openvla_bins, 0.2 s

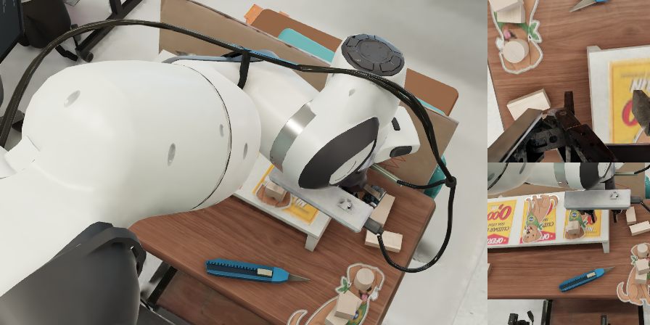R 134 64 921, -1 53 85, -82 -50 30, 54. Camera 962, 0 -51 -86

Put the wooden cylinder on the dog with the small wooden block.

143 142 121 127 127 127 159
